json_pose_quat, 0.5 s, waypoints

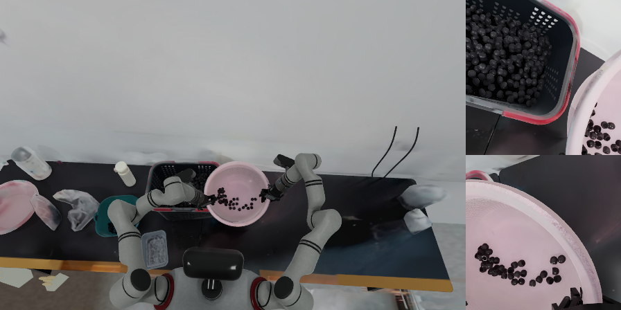R 397 -189 298, -8 39 -92, -12 -92 -38, 6. L 370 45 297, 23 -32 -92, 31 -87 38, 6. Camera -106 -46 1434, 54 0 -84, 4 -100 2
{"right": {"position": [0.397, -0.189, 0.298], "rotation": [0.198, -0.978, 0.051, 0.051], "gripper": 0.006}, "left": {"position": [0.370, 0.045, 0.297], "rotation": [0.182, 0.963, 0.177, 0.087], "gripper": 0.006}}

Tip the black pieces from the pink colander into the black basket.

{"right": {"position": [0.416, -0.170, 0.303], "rotation": [0.201, -0.979, 0.021, 0.021], "gripper": 0.000}, "left": {"position": [0.381, 0.065, 0.304], "rotation": [0.182, 0.956, 0.193, 0.122], "gripper": 0.000}}
